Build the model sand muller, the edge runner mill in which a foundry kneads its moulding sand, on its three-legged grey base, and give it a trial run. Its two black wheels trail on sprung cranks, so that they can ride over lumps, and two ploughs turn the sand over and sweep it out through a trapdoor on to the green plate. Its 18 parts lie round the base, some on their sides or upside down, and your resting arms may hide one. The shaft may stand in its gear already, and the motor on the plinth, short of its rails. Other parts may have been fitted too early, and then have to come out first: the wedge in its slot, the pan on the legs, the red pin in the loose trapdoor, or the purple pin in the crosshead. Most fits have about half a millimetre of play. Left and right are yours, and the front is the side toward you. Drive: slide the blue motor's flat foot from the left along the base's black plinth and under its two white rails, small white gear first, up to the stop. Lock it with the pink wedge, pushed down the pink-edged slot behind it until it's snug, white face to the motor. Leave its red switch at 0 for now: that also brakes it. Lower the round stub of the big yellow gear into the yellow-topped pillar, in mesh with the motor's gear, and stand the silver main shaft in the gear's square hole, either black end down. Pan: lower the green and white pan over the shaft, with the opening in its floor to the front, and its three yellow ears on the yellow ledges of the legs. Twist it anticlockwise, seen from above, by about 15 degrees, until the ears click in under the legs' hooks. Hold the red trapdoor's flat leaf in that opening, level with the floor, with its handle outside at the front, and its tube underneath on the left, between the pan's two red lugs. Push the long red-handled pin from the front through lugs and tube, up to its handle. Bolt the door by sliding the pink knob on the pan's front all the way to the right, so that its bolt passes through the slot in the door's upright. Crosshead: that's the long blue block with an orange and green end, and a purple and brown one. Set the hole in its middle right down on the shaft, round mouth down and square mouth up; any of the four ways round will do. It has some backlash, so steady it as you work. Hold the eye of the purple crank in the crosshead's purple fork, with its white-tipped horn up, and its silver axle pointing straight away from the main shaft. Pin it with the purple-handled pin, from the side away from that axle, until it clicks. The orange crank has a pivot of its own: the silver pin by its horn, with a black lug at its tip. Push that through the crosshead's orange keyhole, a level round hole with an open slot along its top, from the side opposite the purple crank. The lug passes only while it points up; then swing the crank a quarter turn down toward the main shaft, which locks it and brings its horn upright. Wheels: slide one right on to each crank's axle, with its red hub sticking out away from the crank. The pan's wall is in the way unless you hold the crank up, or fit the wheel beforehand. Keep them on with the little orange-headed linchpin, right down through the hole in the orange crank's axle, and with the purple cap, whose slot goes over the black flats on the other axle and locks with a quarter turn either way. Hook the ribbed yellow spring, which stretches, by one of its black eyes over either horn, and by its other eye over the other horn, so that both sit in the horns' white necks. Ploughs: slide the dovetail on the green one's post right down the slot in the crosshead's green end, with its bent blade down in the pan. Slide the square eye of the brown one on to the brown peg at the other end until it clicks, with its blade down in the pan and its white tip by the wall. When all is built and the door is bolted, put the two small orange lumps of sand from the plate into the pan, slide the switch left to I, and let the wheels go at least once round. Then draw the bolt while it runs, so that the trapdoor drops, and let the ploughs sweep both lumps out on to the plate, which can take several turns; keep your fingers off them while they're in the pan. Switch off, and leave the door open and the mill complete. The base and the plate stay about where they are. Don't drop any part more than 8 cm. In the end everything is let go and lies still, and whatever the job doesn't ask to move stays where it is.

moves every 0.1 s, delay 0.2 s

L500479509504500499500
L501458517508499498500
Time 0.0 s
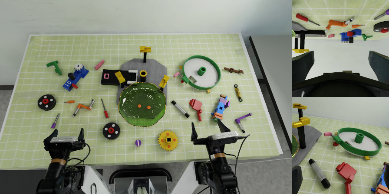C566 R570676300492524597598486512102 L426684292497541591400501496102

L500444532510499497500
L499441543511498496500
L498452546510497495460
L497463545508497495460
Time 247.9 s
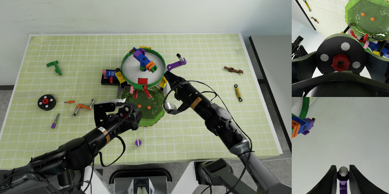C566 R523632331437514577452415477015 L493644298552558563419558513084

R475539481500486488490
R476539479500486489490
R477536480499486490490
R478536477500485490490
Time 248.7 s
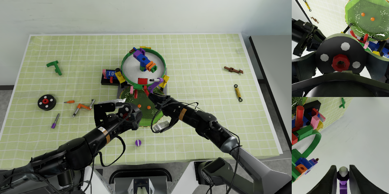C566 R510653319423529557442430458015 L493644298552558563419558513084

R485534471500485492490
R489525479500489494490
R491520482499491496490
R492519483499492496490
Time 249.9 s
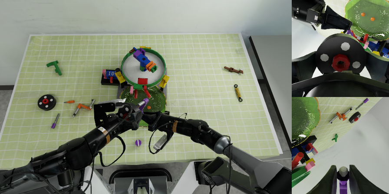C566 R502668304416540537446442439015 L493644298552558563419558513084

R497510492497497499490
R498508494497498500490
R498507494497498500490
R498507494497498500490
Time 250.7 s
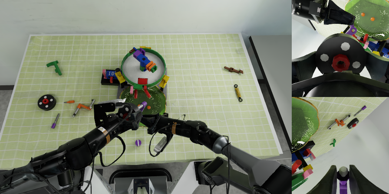C566 R502671301415541533448442437015 L493644298552558563419558513084

R500501499
hold
hold
hold
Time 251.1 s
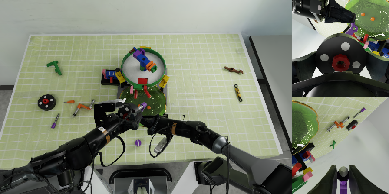C566 R501672301415542532448442437015 L493644298552558563419558513084

L501501502
L503503503
L504504504
L505506504499501501490
L504506503
L504506502
L503505501
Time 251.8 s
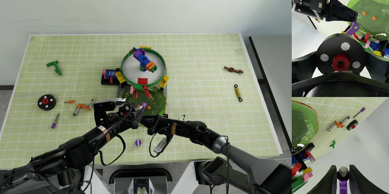C566 R501672301415542532448442437015 L494644299553557563420559513084

L503505501
L503504501
L503504501
L502503501
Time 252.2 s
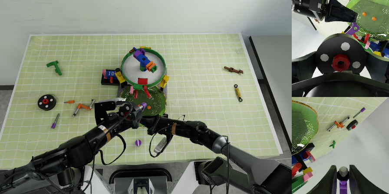C566 R501672301415542532448442437015 L494644299553558563420559513084

hold
hold
L502500501
L503501502
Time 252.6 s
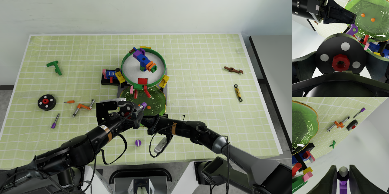C566 R501672301415542532448442437015 L494646299552559562419558513084

L503502503
L503502504
L503503505
L504504505
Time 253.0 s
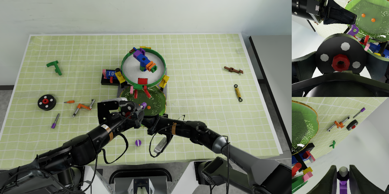C566 R501672301415542532448442437015 L495646300552559562419558513084

L503504503
L503505503
L504506504
L504505504
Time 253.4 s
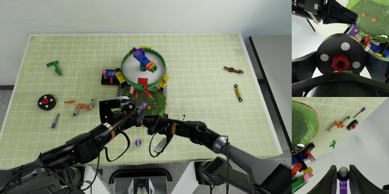C566 R502672301415542532448442438015 L496647301552559562419558513084

L504506504
L504505505
L503505504
L504505504
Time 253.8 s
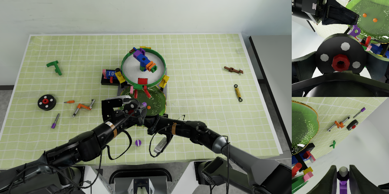C566 R502672301415542532448442438015 L498649302552559562419558513084

L504505505
L503505505
L503505505
L504506505
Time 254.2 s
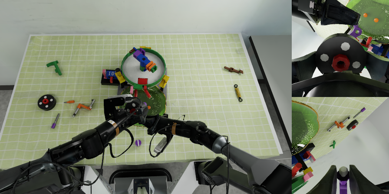C566 R502672301415542532448442438015 L499650304552559562419558513084

L504505504
L504505504
L503505505
L503505505
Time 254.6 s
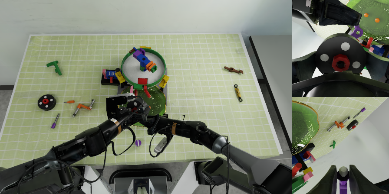C566 R502672301415542532448442438015 L500652306552559562419558513084

L504505505
L504505505
L503505504
L502503502
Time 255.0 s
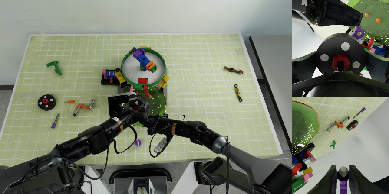C566 R502672301415542532448442437015 L501653307552559562419558513084

hold
hold
hold
hold
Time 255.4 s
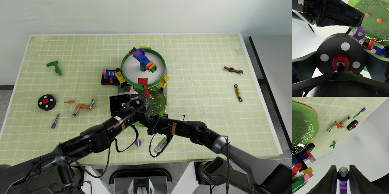C566 R502672301415542532448442437015 L502654308552559562419558513084

hold
hold
L499501500500499500517
L499501500500499500517
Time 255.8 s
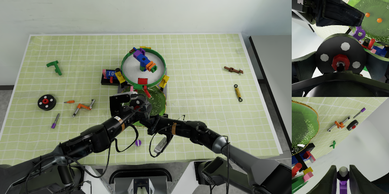C566 R502672301415542532448442437015 L502654308552559562419558513084

L499500500500500500513
hold
L499502499
L499502499
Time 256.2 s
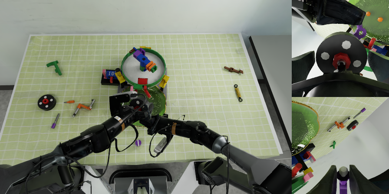C566 R502672301415542532448442438015 L502654309552558563420558513099

L499502499
L499502500
L499501500
hold
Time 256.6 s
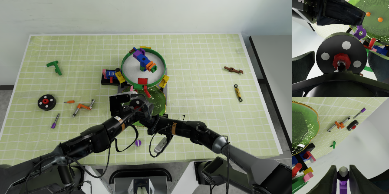C566 R502672301415542532448442438015 L502654308552558562420558513099

hold
hold
R511496511497505504490 L495495495
R521493521494510507490 L491491490
R520493519493510507490 L491491491
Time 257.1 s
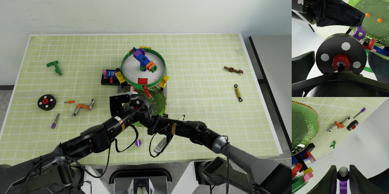C566 R502672301415542532448442438015 L502654308552559562420558513099

R522491518492510509490 L490491489
R527488519492511512490 L487491487
R522489514494509510490 L489492489
R522488512494509510490 L493495494
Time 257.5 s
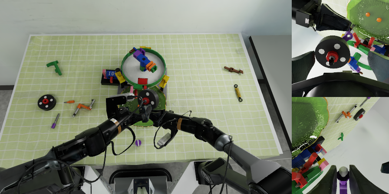C566 R509671309417539539445434449015 L500651305553558562420559513099

R523489512495509510490 L496498497
R524489512495509510490 L498499498
R516492506496505508490 L499499499
R513492504497504507490 L499499499
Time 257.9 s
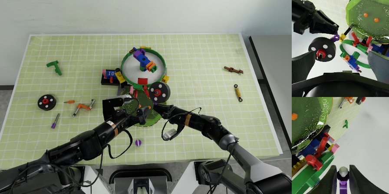C566 R517668314418534547446425461015 L498649303553558562420558513099

R512493503498504506490 L498499499
R512493503498504506490 L498498499
R510493502498504506490 L499498500
R509494501498503505490
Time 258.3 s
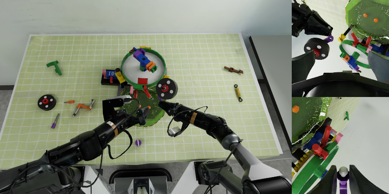C566 R522666317419531550449421467015 L498650303552559562420558513099

R508494501498503505490
R508494501498503505490
R507494501499503505490
R506495500499502504490
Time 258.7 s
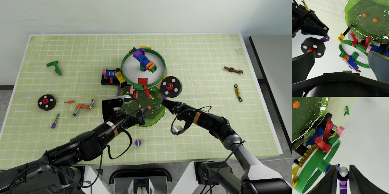C566 R525665319420529553451418471015 L498650303552559562419558513099

R503496499
R501496499
R500497499
R500497499
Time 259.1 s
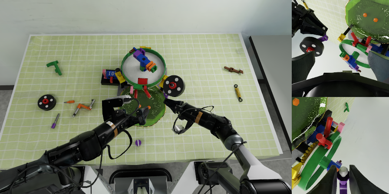C566 R527665319421528554452416473015 L498649303552559562420558513099

R500496499
R500497499
R500498499
hold
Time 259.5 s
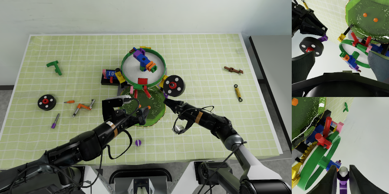C566 R527664319420527554453416473015 L498649303552559562420558513099

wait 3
L503515499495499505500
L506530498490499509500
L506534498489499510500
L506542496487499512460
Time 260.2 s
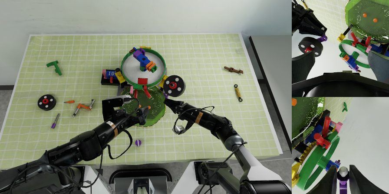C566 R527664319420527554453416473015 L498650303551560561419557511099

L505545495486498514460
L504538496489499512470
L502540494488499513489
L502543491486499513500
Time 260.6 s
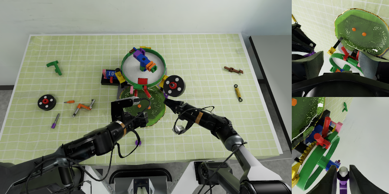C566 R527664319420527554453416473015 L500662301542574552413549502061

L501537492488499511500
L500537490488499511500
L499535490488499511500
L499534490488499511500
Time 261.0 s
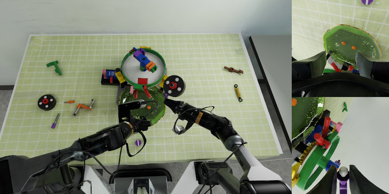C566 R527664319420527554453416473015 L501674298532585542408538495055

L498526492491500508500
L498522493493500507500
L498519494494500507500
L498519494493499507500
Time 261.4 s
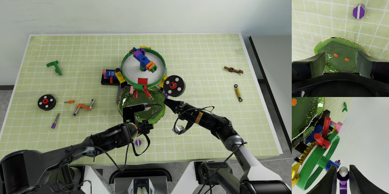C566 R527664319420527554453416473015 L501682295524591532405529491055

L498518494494500506500
L498516494494500505500
L497515495495500504500
L497514495495500504500
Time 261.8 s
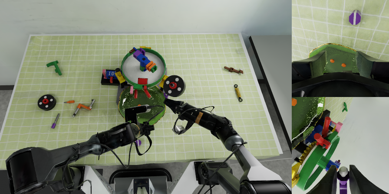C566 R527664319420527554453416473015 L501686294520594527403523489055

L497514495495500505500
L497513496496500505500
L497510497497499504500
L498507499498499502500
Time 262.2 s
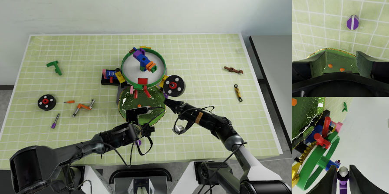C566 R527664319420527554453416473015 L501689292517596524403520488055

L498506499
L498506499
L498506499
L498505499
L498504500
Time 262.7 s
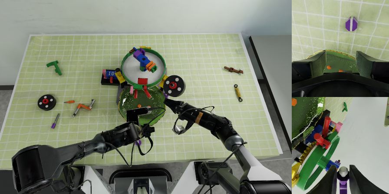C566 R527664319420526554453416473015 L501690292516596522403519488055

L498503500
L499502500
hold
hold
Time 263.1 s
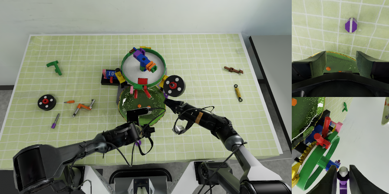C566 R527664319420526554454416473015 L501691292515596522403518487055

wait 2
L498513493494501505500
L497525485489501509500
L496532480485500511500
L497529479485500511500
L499518486490500507500
L500515490493500504500
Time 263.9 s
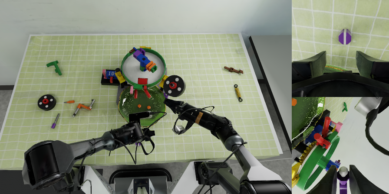C566 R527664319420526554454416473015 L500700287506599510401507486055

L501514493495500503500
L502511496497500502500
L502511498
L503510500
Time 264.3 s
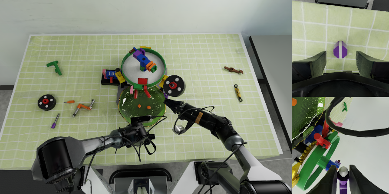C566 R527664319420526554454416473015 L499706283500600500401500485055

L503510500
L503507500
L502506500
L502507500
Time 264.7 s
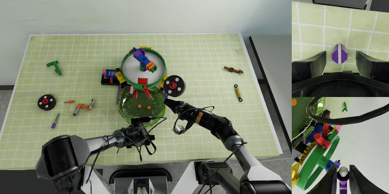C566 R527664319420526554454416473015 L499710283498600499401498485055

L502508500
L502509501
L502507501
L502504500
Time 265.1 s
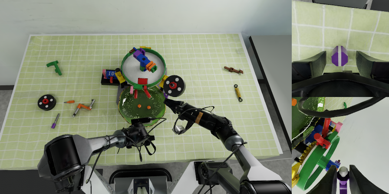C566 R527664319420526554454416473015 L499712283498600499401498485055

L502502500
hold
hold
L501500500500500499460
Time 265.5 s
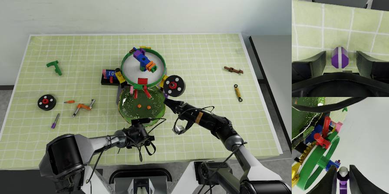C566 R527664319420526554454416473015 L499713283498600499401498485055

L501500500500500499460
L501500500500500500461
L501499500500500500473
L501499500500500500473
